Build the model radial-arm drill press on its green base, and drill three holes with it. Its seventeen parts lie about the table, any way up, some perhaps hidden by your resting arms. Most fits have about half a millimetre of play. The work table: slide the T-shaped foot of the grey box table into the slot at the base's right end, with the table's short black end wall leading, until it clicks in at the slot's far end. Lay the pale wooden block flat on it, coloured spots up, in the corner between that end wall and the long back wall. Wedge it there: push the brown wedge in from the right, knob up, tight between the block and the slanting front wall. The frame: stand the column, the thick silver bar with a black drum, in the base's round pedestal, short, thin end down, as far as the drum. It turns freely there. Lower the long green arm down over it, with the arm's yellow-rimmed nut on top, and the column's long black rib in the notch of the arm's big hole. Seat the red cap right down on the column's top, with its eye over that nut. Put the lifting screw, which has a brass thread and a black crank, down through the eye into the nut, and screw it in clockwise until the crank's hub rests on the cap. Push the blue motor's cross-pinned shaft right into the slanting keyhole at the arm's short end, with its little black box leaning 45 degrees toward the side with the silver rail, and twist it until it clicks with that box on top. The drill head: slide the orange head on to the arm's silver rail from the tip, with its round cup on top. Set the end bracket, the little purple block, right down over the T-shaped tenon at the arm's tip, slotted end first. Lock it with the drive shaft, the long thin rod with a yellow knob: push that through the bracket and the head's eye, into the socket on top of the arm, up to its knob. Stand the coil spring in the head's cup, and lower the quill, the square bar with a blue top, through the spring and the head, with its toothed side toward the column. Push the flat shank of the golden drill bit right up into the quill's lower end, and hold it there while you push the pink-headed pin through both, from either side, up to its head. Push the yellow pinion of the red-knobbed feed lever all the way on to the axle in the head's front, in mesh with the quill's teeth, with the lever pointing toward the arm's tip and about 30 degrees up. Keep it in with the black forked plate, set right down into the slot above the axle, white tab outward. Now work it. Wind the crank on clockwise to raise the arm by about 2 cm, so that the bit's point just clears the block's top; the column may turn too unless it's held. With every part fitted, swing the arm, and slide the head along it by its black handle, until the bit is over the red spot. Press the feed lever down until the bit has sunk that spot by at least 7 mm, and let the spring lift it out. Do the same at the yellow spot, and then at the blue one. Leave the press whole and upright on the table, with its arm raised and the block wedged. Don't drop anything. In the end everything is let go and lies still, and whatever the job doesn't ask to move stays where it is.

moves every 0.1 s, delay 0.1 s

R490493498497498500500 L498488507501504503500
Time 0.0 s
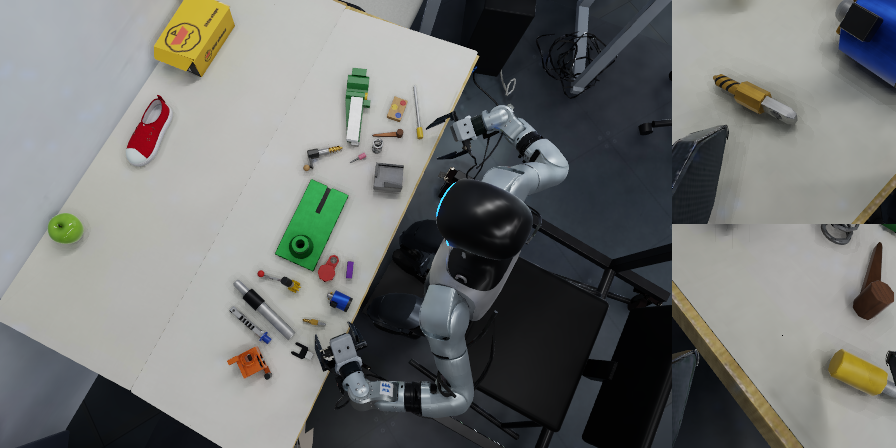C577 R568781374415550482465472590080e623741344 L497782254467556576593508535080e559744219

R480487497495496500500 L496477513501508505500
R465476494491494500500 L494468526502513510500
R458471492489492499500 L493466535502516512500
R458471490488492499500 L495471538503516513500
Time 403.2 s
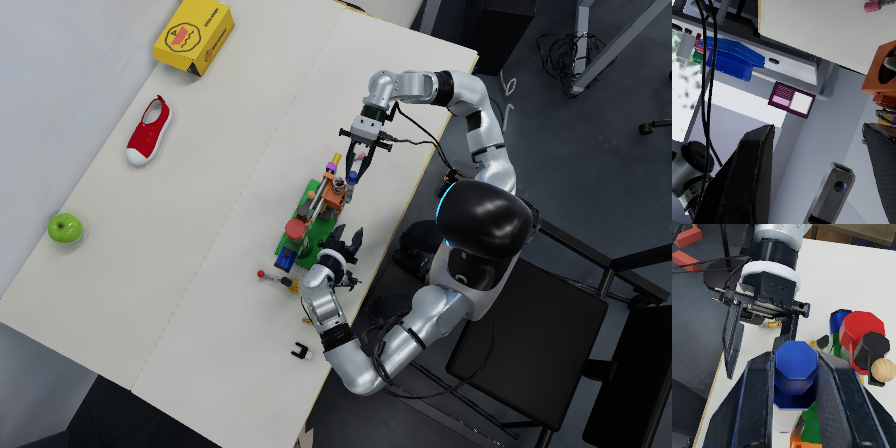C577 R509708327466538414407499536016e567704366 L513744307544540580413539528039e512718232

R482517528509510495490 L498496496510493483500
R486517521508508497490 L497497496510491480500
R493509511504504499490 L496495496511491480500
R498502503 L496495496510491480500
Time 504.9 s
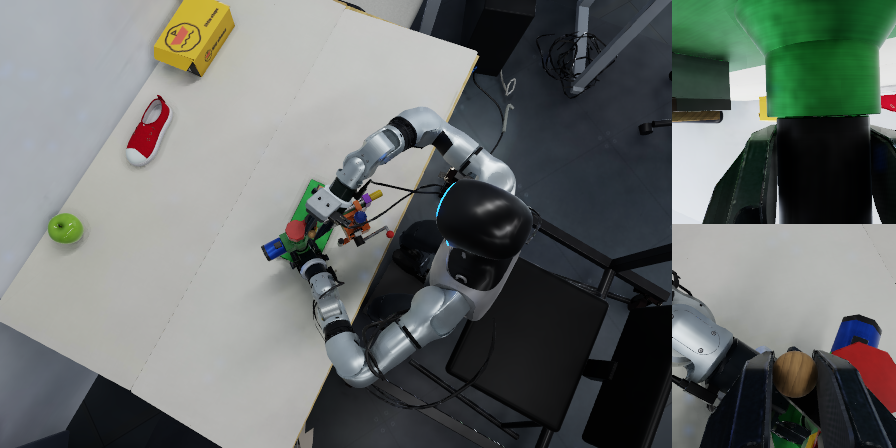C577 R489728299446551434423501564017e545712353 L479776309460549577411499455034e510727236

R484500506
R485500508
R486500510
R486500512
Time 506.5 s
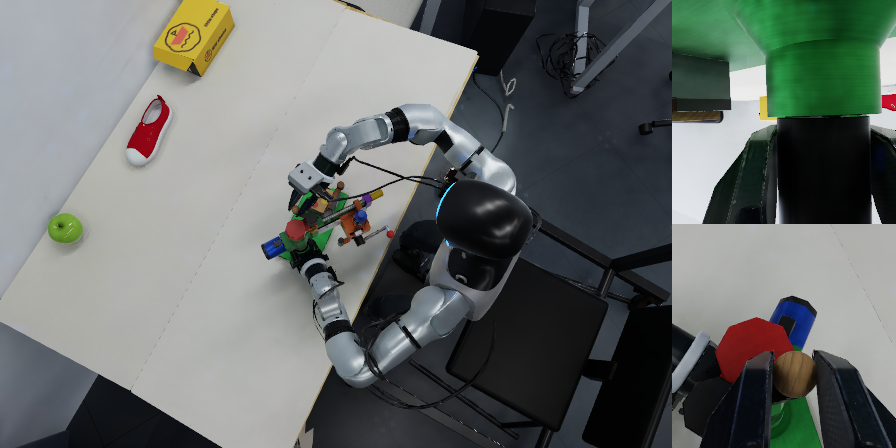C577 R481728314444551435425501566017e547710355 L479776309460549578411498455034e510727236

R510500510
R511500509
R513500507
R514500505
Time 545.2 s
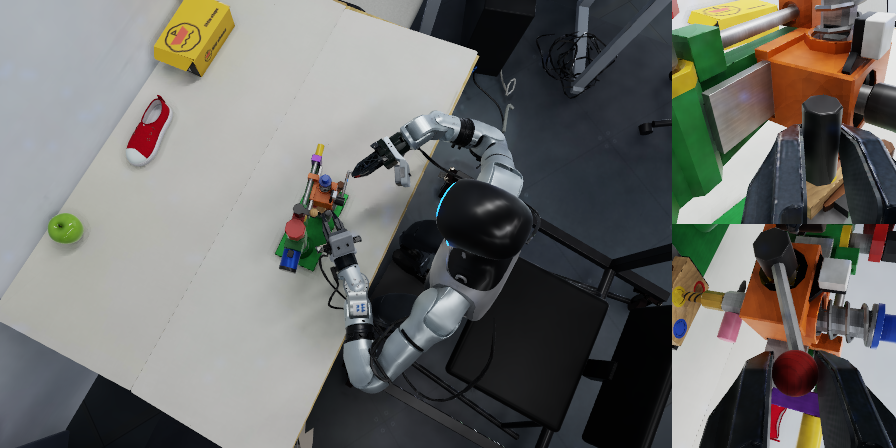C577 R513747341420533450471406485017e592748361 L494752319466507594594504533015e517738232

R503519506
R501521505
R500521503
R500524501
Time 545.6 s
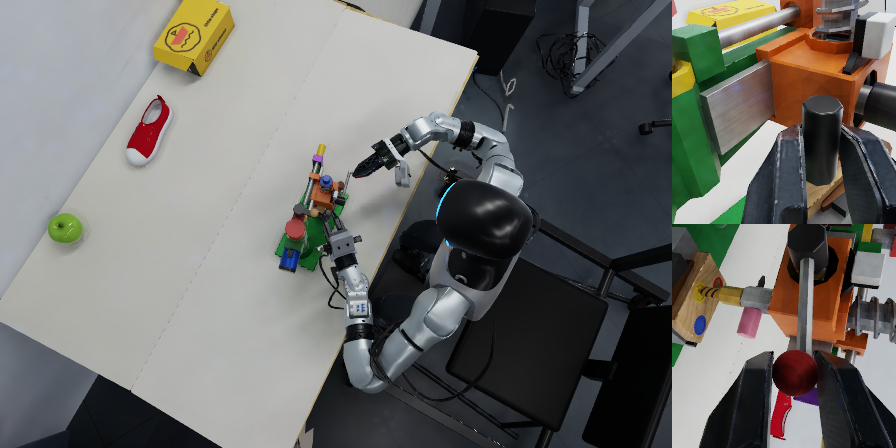C577 R513753342419532450472405485017e593749359 L495752319467507594594504533015e517738232

R500524498
R499525496
R500518496
R500516494
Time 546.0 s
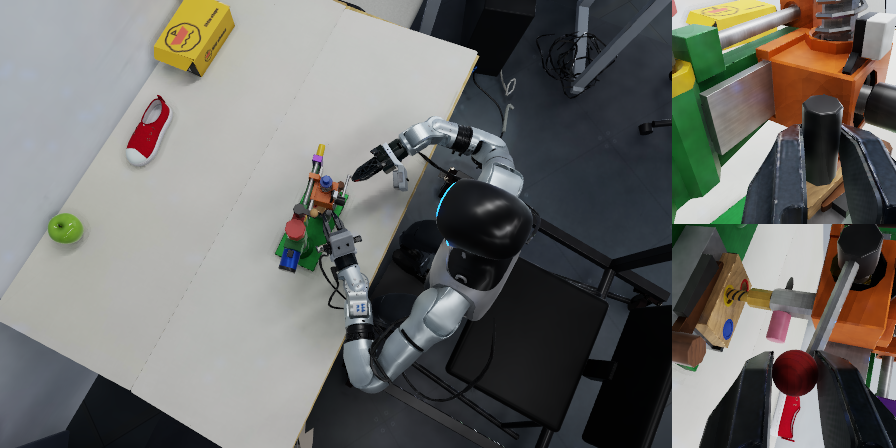C577 R513759342419532451472405485017e593752357 L494752319467507594594504533015e517738232

R500515493
R499516492
R500512494
R500510494
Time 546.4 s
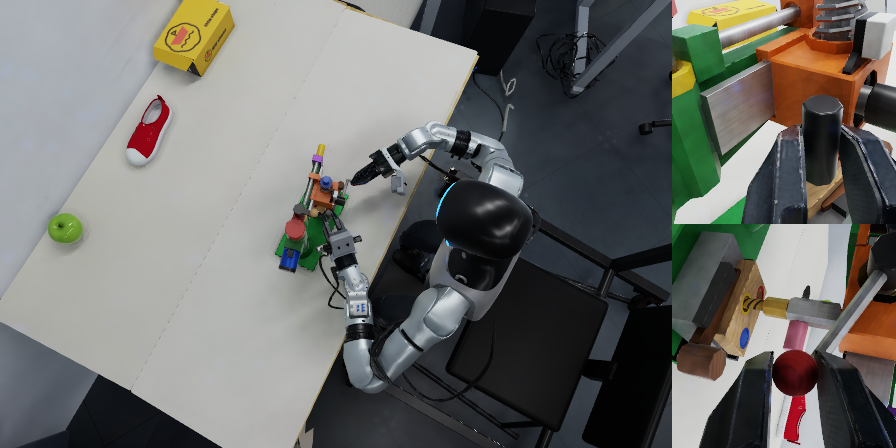C577 R512762341419532451472405485017e593753356 L494752319467507594594504533015e517738232

R500510493
R500511492
R500511491
R500511492
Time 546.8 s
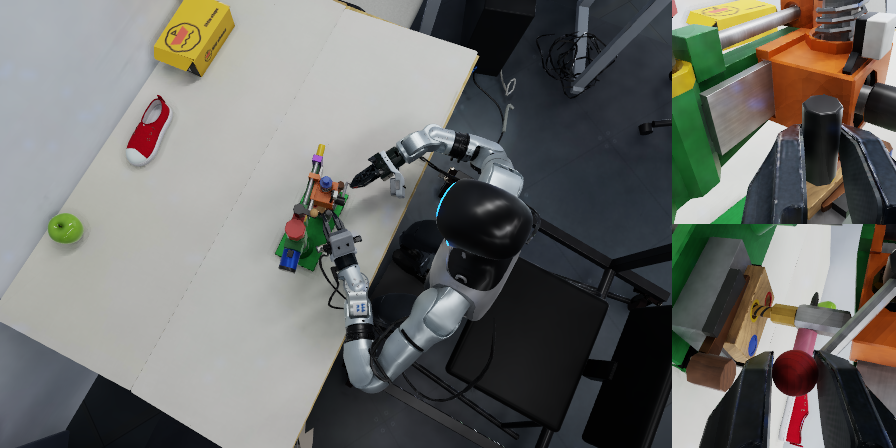C577 R512765339419532451472405485017e593754355 L494752319467507594594504533015e517738232

R500508493
R501506494
R501505495
R501504496
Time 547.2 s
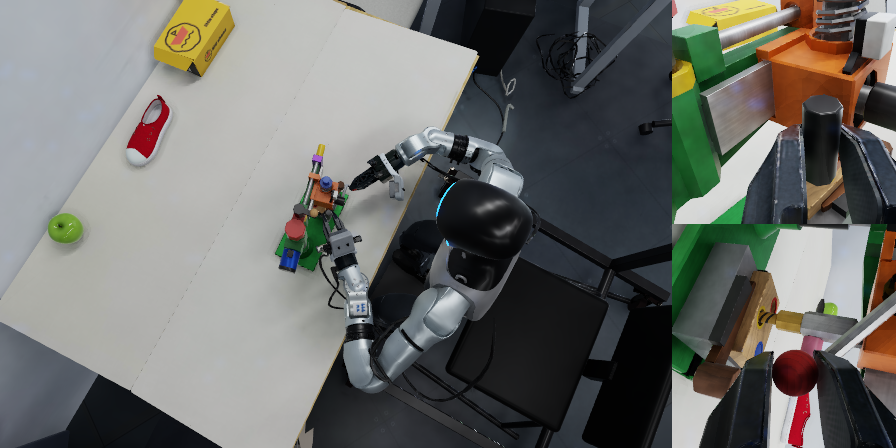C577 R512765339419532451472405485017e593755354 L494752319467507594594504533015e517738232

R501504496
R501504496
R501504496
R501503498
R501502499
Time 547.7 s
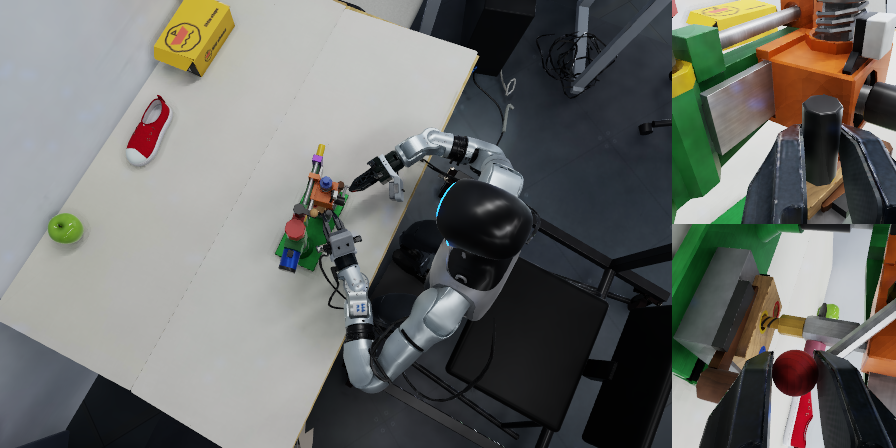C577 R511766338419532451471405486017e593755354 L494752319467507594594504533015e517738232

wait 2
R503495504
R504490509
R505484511
R504482510
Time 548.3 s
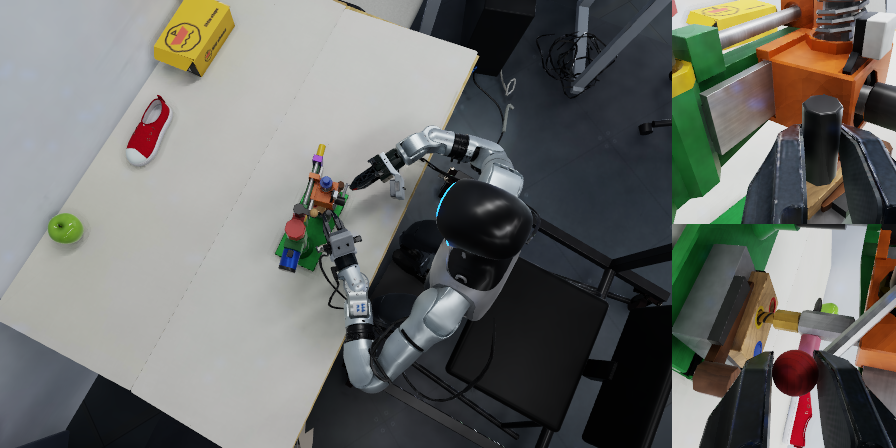C577 R512764340419532451471405486017e593753355 L495752319467507594594504533015e517738232

R503481509
R502480508
R502478506
R501477504
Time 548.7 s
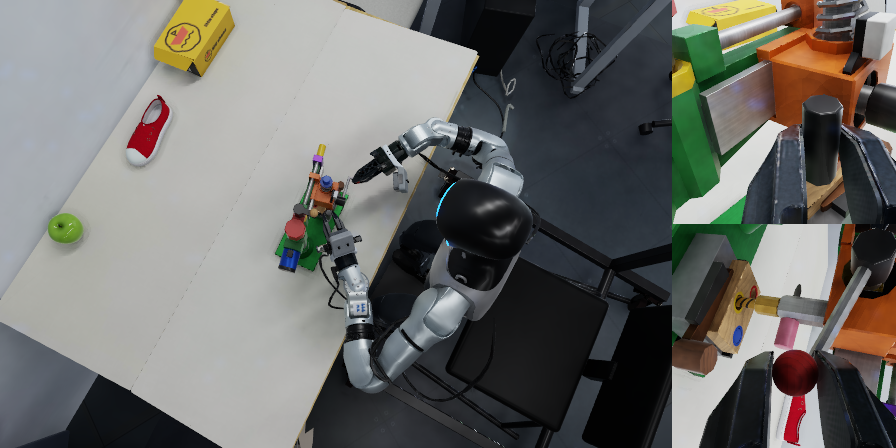C577 R513758342420533450470406485017e593751358 L495752319467507594594503533015e517738232

R500476502
R499474500
R498474498
R498473496
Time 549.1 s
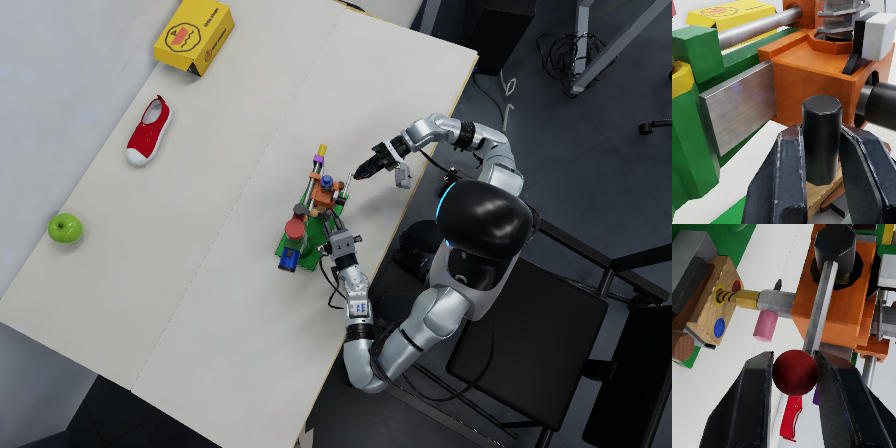C577 R514752342420535451468406484017e593749360 L495752319467507594594503533015e517738232

R498480496499500503500
R498485497499500503500
R498490499499500503500
R498491499499500503500
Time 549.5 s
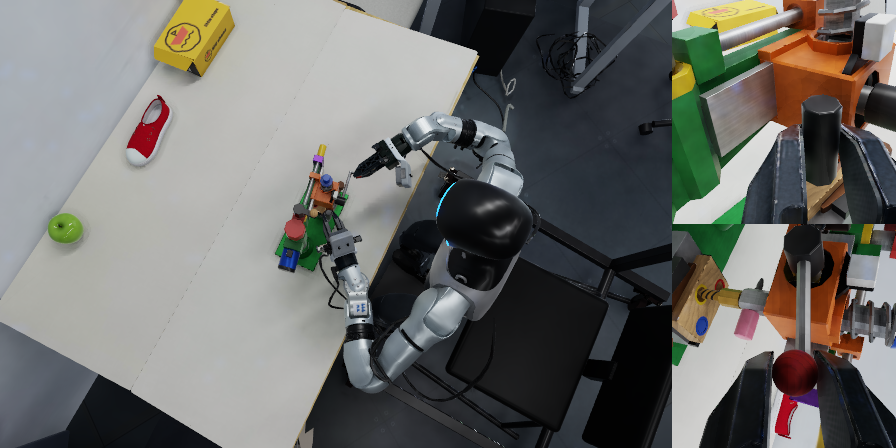C577 R514750341420536452468407485017e593748361 L494752319467507594594503533015e517738232

R498491499499500504500
R498491499499500504500
R498493499499500503500
R499495500
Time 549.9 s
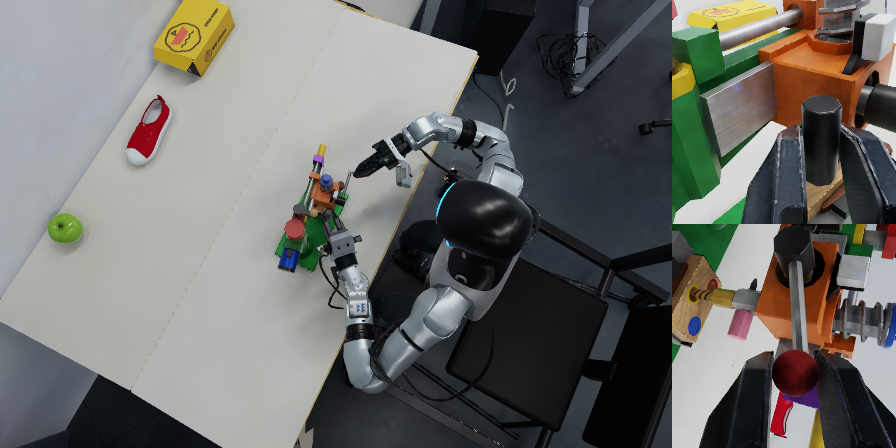C577 R513748341419534451470406485017e593748361 L494752319467507594594503533015e517738232

R499497500
hold
hold
hold
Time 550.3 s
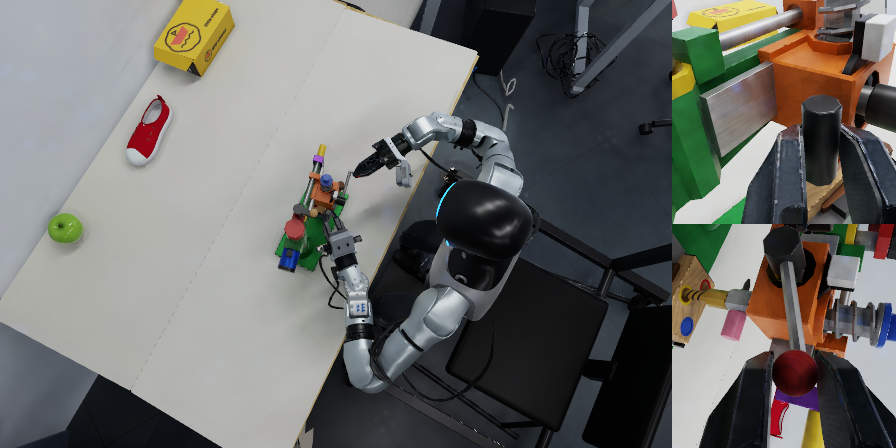C577 R513747341419533451471405485017e592747361 L494752319467507594594503533015e517738232

hold
R499500503500499500500 L500500503500499500500
R499500506500497500500 L500500506500498500500
R498501508500497499500 L500500507500497500500
R499503509500496499500 L500500508500496500500
R500504507500497499500 L500500506500497500500
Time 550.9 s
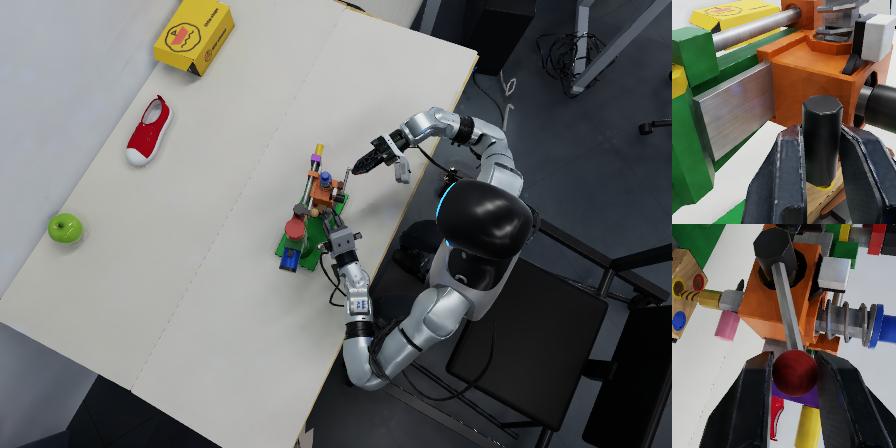C577 R512747343420532449472405485017e591746362 L494752321464507593593502536015e516739233

R499504507500497498500 L500500506499497501500
R499503507500497498500 L500500505499497501500
R498503508500497498500 L500500506500496501500
R498504509500497498500 L500500507500497501500
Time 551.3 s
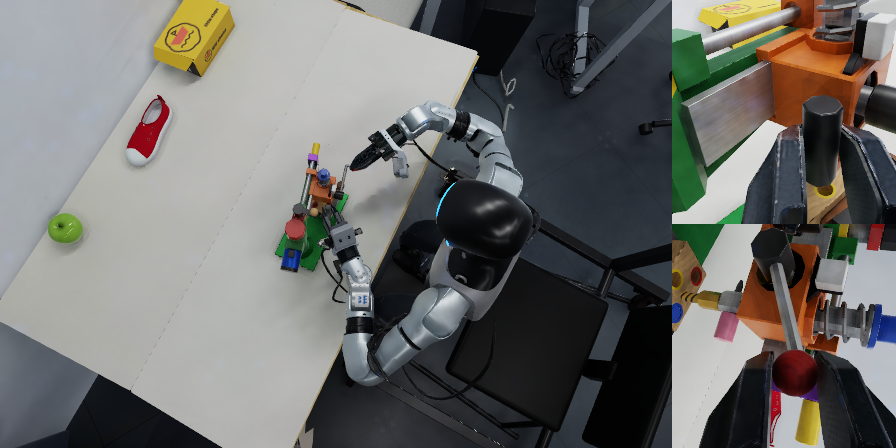C577 R511746345422531446473405484017e588745363 L494752323460508591592503540015e516741235

R498504508501497498500 L500500506500497500500
R498505508501497498500 L500500506
R499504508500497498500 L500500506500497500500
R498504509500497498500 L500500507
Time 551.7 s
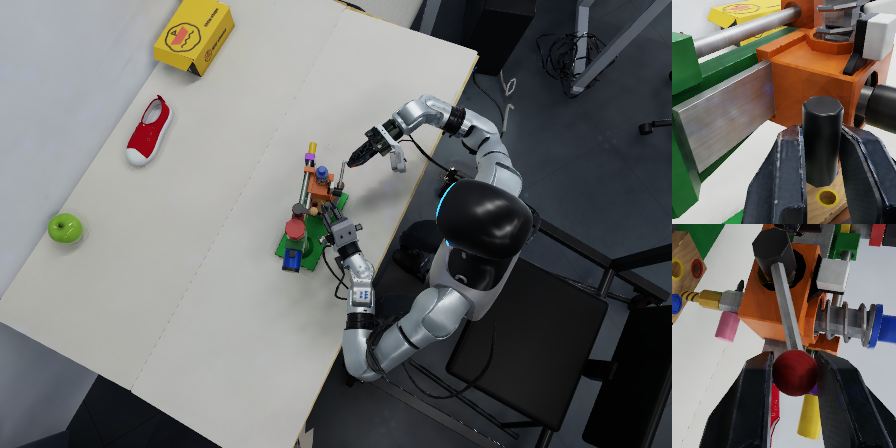C577 R510747347424532443473405483017e585743364 L493752325457508590590503543015e515743238

R498504509500497498500 L500500507500497501500
R498504507500497499500 L500500506
R500504505 L501500504
R501504503 L501500502
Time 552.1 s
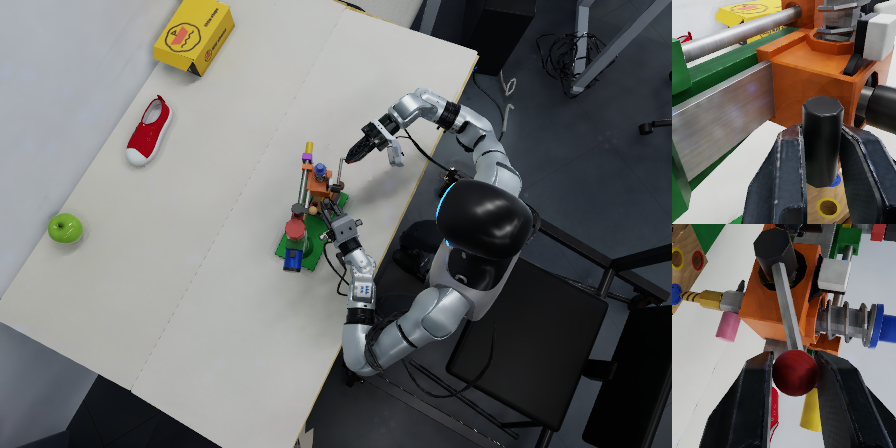C577 R508747350426531440474405482017e582742365 L493752326454507588589503546015e515744240

R501504502 L501500502
R501503502 L501500502
R501503502
R501503502 L502499502
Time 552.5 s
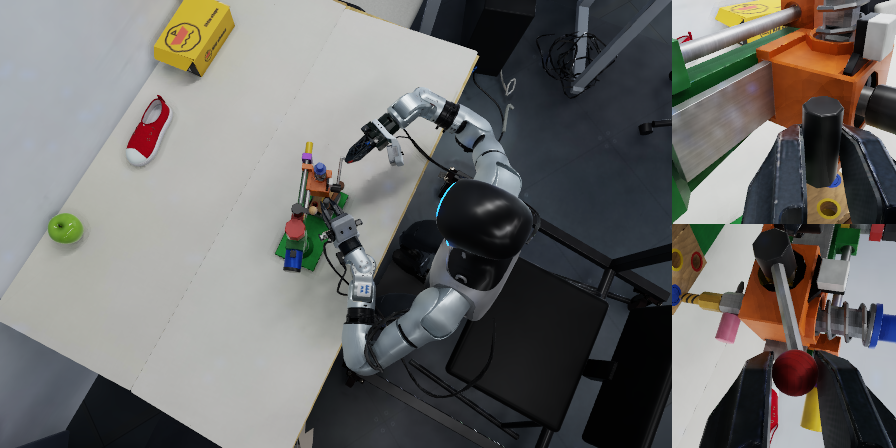C577 R508747350427531440474405483017e582742365 L493752326454507588589503546015e515744240

R501503502 L502499501
R501503501 L502500501
R503502500
R504502499501502499500 L501500500
R505501498 L502500500500502500500
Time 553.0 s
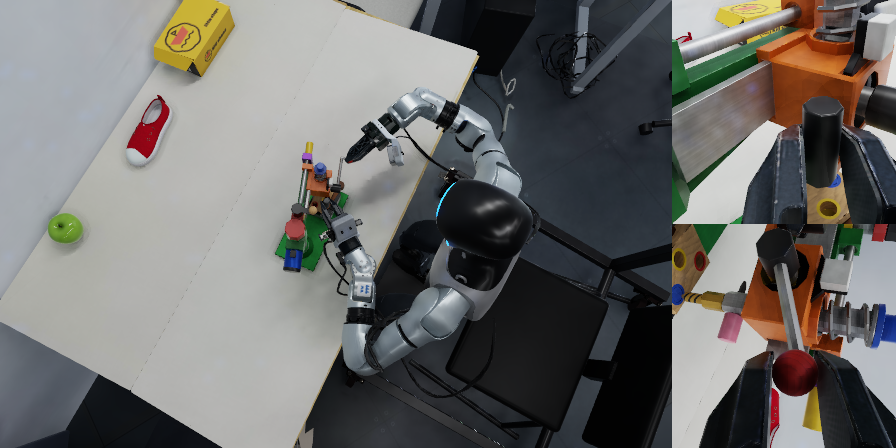C577 R509747350426532440473405482017e583742365 L493753326454507589589503546015e515744240

R504500498 L502499500
R503499499
R502499499
hold
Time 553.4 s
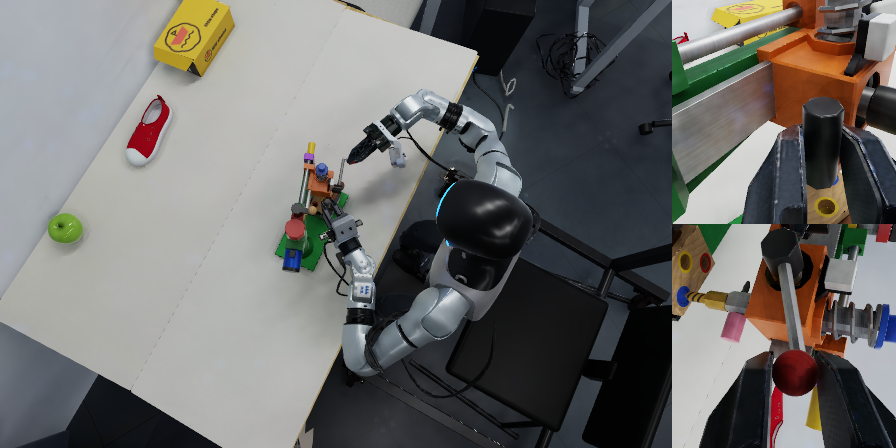C577 R510748349426532441473405482017e584742365 L493753326455508589589504545015e515744239

hold
hold
R502507502
R502514505
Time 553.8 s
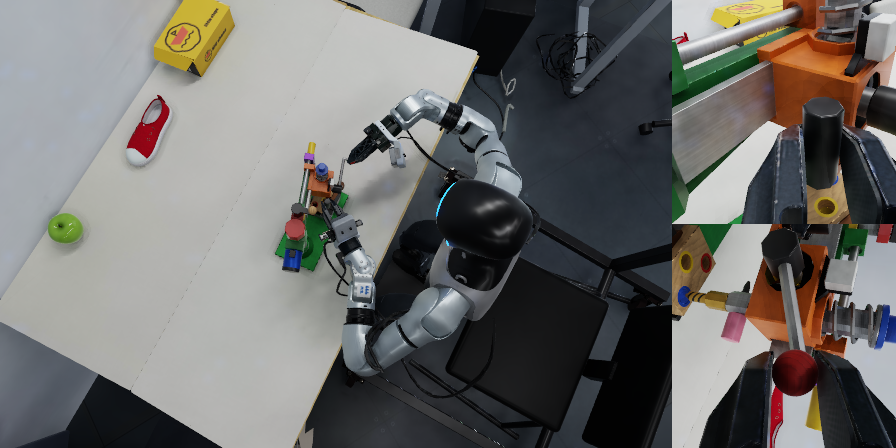C577 R510748349426532441473405482017e584743365 L493753326455508589589504545015e515744239

R502521505
R502523504
R502524501
R501524499
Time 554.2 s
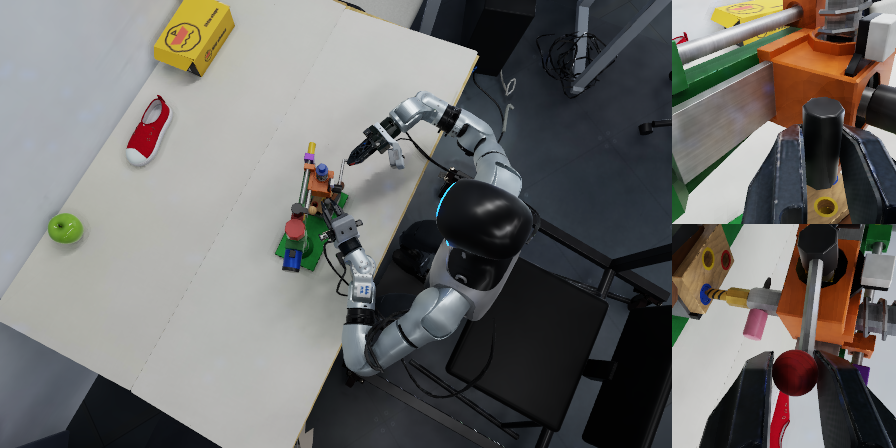C577 R510755351425531441474405483017e583745363 L493753326455508589589503545015e515744239

R502517498
R501515497
R501514496
R501516494
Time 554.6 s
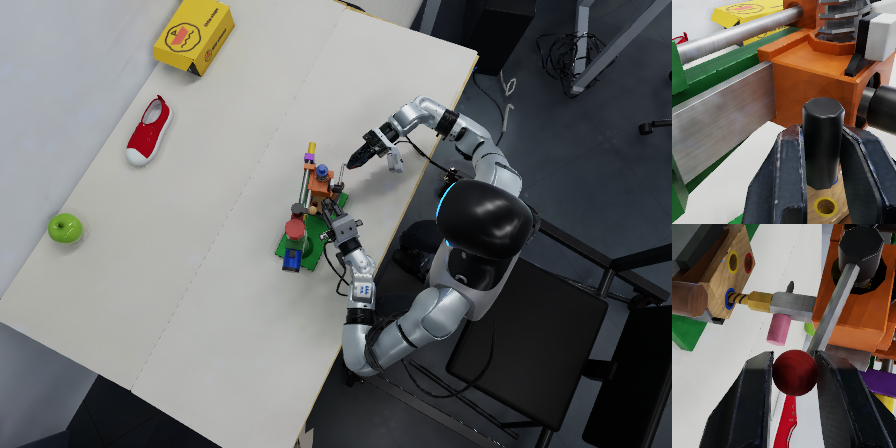C577 R510760350425532441473405482017e583748362 L493753326455508589589503545015e515744239

R501510496
R501510495
R501510495
R501511493
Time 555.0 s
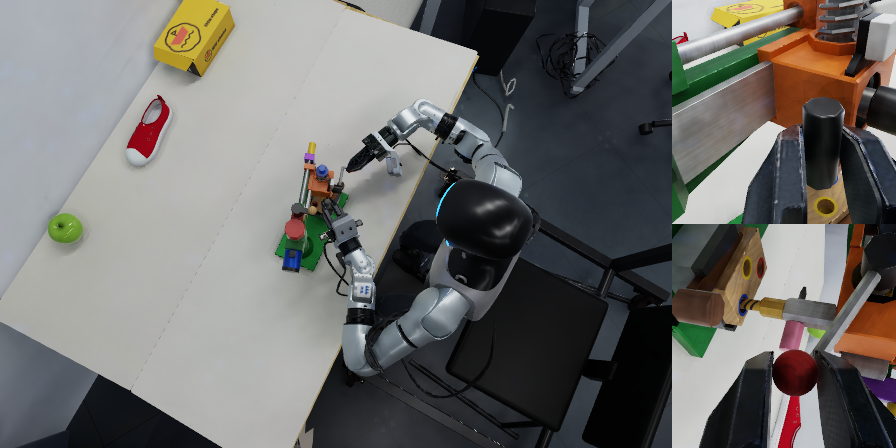C577 R509762349425532442474405482017e583749360 L493753326455508589589503545015e515744239

R501510493
R501510493
R501508494
R501505496
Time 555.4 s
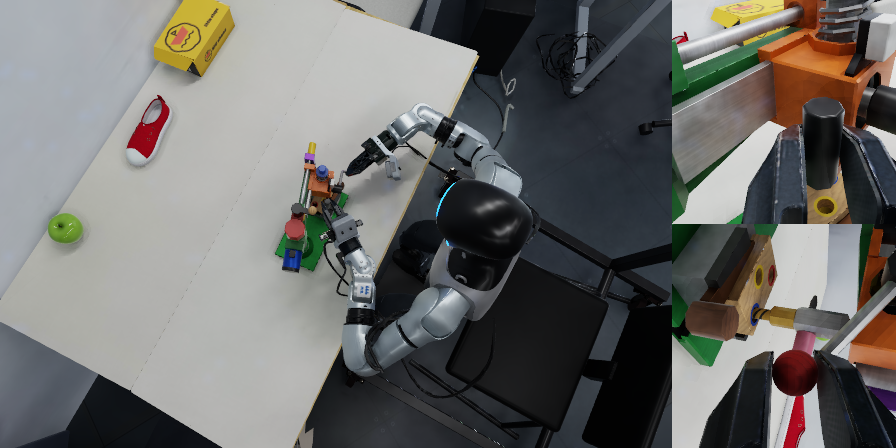C577 R509764347425532442474405482017e583750359 L493753326455508589589503545015e515744239

R502504497
R502504497
R502503497
R502503497
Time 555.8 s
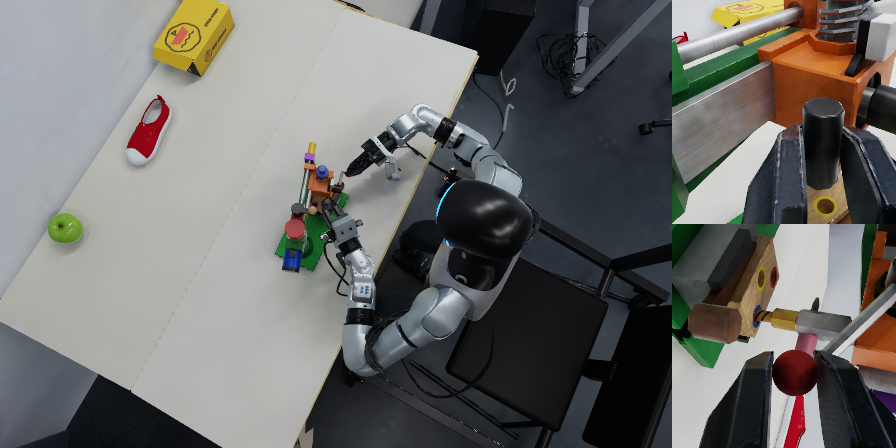C577 R509765347425532442474405482017e583751359 L493753326455508589589503545015e515744239

R502503498
R501502498
R501502498
R501505497
R501507496
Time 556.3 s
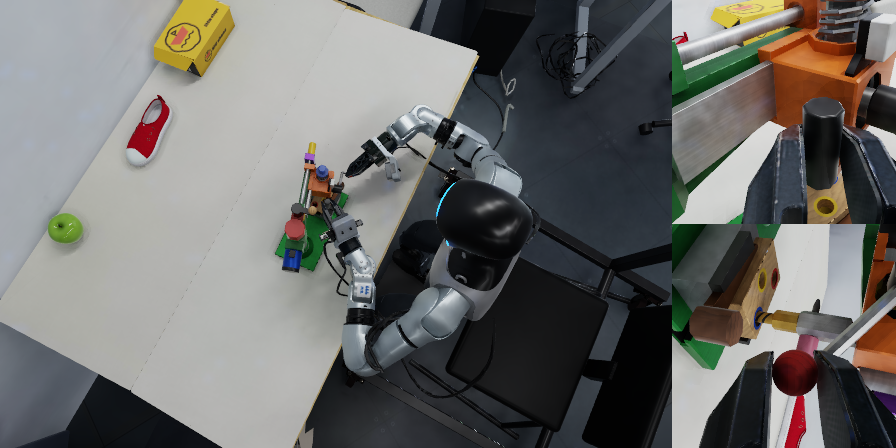C577 R509765347425532442473405482017e583751359 L493753326455508589589503545015e515744239

R501509495
R501507496
R501505498
R501503500
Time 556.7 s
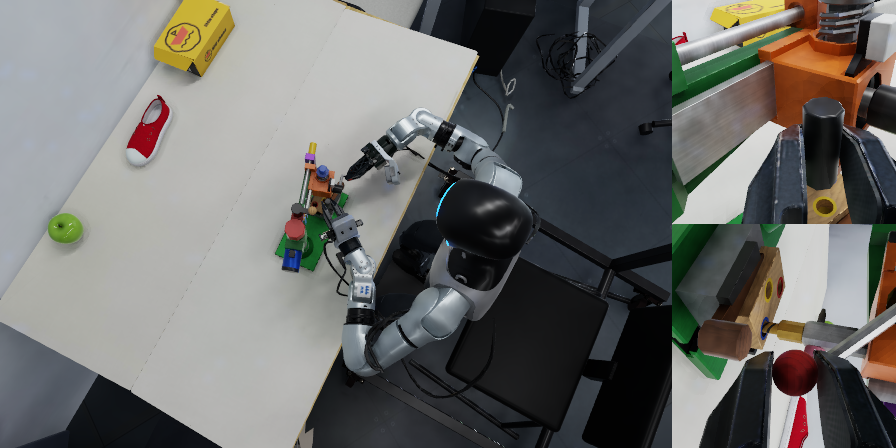C577 R509767346425531441474405483017e583752358 L493752326455508589590503544015e515744239

R501502500
R501502500
R501502500
R501502500
R501502500
R501502500
R502497505
R504492509
